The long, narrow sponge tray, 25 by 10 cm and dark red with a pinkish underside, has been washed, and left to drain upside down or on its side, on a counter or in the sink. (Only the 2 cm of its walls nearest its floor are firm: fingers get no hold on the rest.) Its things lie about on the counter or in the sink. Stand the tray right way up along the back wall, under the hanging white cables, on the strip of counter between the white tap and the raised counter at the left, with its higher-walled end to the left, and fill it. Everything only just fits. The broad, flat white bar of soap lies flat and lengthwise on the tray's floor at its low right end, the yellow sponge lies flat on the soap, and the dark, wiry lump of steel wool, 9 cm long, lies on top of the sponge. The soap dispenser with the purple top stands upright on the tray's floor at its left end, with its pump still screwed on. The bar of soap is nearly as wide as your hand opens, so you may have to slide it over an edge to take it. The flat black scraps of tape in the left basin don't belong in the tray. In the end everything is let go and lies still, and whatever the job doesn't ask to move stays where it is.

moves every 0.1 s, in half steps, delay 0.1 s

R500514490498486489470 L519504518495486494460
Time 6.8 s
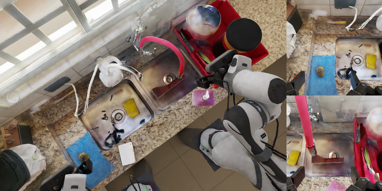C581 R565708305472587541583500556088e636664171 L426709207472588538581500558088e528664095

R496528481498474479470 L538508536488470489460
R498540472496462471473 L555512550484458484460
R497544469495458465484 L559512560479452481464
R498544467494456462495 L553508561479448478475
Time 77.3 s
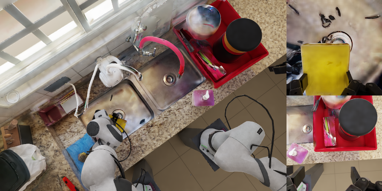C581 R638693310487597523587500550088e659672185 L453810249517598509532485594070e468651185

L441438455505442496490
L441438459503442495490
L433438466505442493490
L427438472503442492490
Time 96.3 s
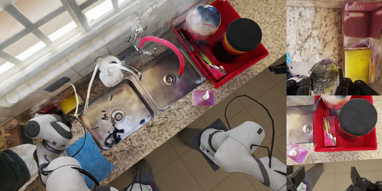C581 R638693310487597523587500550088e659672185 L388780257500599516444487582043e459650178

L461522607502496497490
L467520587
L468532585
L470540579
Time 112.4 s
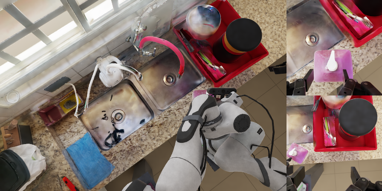C581 R638693310487597523587500550088e659672185 L584756282500593537600501499060e504648183

L519590532
L524570529
L526546525
L529522522
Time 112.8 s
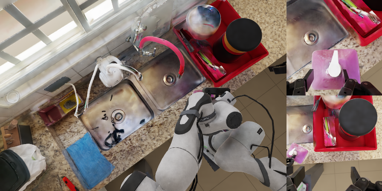C581 R638693310487597523587500550088e659672185 L582767283500593536600501498060e504652189

L527506521
L524502519
L519504515501502498460
L510508510501502498460
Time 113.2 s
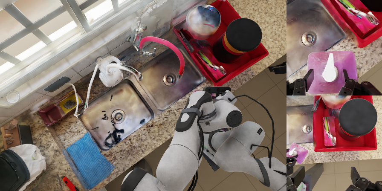C581 R638693310487597523587500550088e659672185 L585767285501593537600500498059e505653191

L505510506500502500460
L501506503500500500460
L500502500500500500463
L499498497500500500470
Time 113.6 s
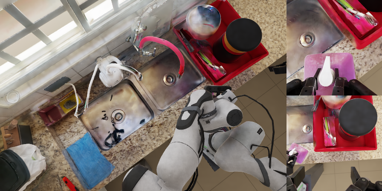C581 R638693310487597523587500550088e659672185 L586769286501593537600500497030e506655192

L499498497500500500470
L499498497500500500470
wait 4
L486452495
L473406494
L473408494
L470416494
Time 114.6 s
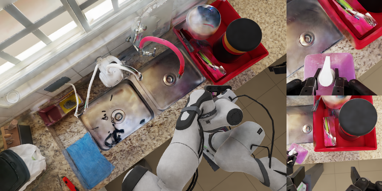C581 R638693310487597523587500550088e659672185 L586766286502593536600498498030e505654191

L472442491
L477466484
L478480483
L480482484
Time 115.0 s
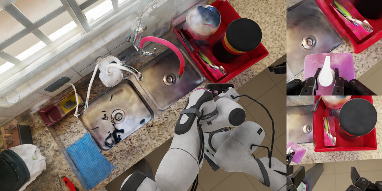C581 R638693310487597523587500550088e659672185 L585759287502593538600498498030e504651188

L481480489
L485480494
L492484497
L498492499
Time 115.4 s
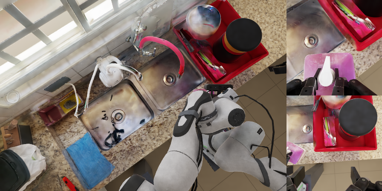C581 R638693310487597523587500550088e659672185 L582757286501593537600500497029e503650186

hold
L504504501
L503506502
L505504503
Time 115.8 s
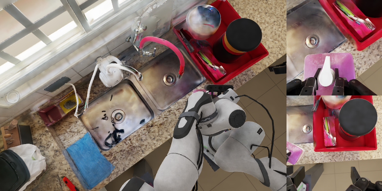C581 R638693310487597523587500550088e659672185 L582756285501593537600500497029e503649185

L504504505
L504504505
L504504505
L504504505
L504504505
L504502505
L504500505
L504500505
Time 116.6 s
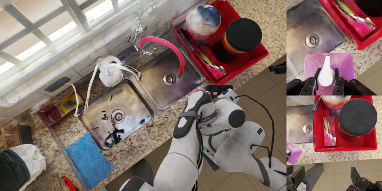C581 R638693310487597523587500550088e659672185 L582757285501593537600500497029e503649185

L504498505
L504498505
L504498505
L502500504
hold
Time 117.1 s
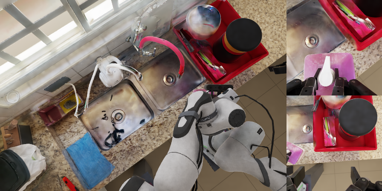C581 R638693310487597523587500550088e659672185 L582757285501593537600500497029e503649185

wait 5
L473498494500498500490
L443498485500494500490
L414498477500490500490
L416496474502492501490
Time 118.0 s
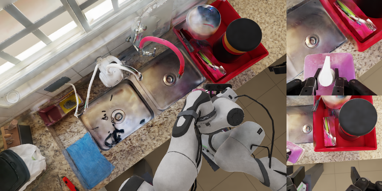C581 R638693310487597523587500550088e659672185 L580757286501593536600499499029e502649185

L404492466501492503490
L400488458502492504490
L391488454502490504490
L406488457502492504490
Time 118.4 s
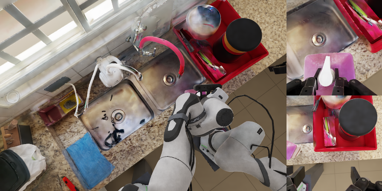C581 R638693310487597523587500550088e659672185 L569758285500593536600498504029e500646181

L401490457502492504490
L400490455501492503490
L391492454501492503490
L407494458502494504490
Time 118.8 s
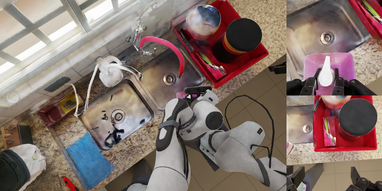C581 R638693310487597523587500550088e659672185 L558757282499593536600498509029e498642173

L403492458502492504490
L400494455502492504490
L392494452502490504490
L407494458502492504490
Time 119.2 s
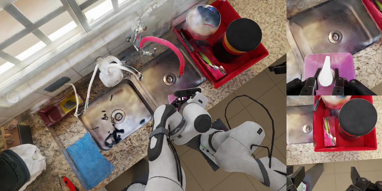C581 R638693310487597523587500550088e659672185 L546757279497593536599498513029e497640166

L405492459502492504490
L403492458502490504490
L394494456502490504490
L409494459502492504490
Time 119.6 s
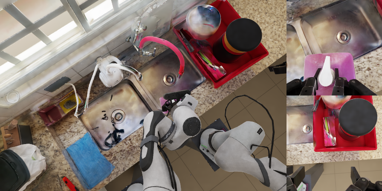C581 R638693310487597523587500550088e659672185 L534756276495593536598498517029e496638160

L407496458502492504490
L403496458502490504490
L395496455501490503490
L411496461501492503490
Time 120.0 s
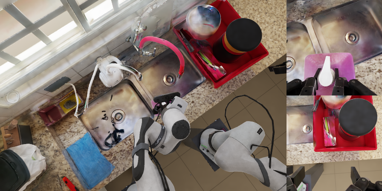C581 R638693310487597523587500550088e659672185 L523756274493593535598499522029e496637154

L409496459502492501490
L407496458503492502490
L398496454502490504490
L415498458502492504490
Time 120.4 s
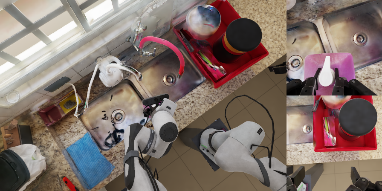C581 R638693310487597523587500550088e659672185 L511756271492593535597499526029e495636149

L412496459501490503490
L410496458502490501490
L401496457502490501490
L416498459501492503490
